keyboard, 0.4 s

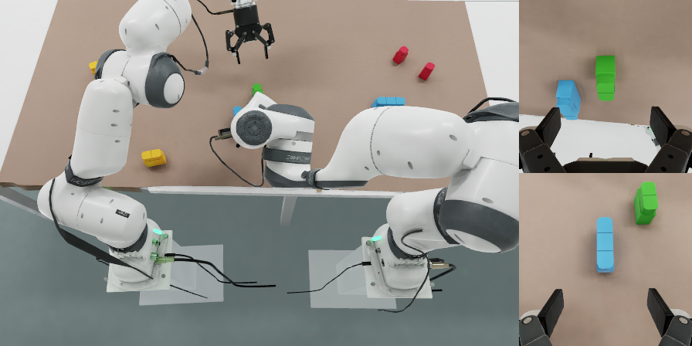R -56 906 499, -12 87 48, 97 0 23, 88. L -33 918 752, 14 75 -64, 97 1 23, 88. Camera 1034, -1 93 37, 100 1 0

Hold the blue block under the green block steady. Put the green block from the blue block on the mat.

L> x1
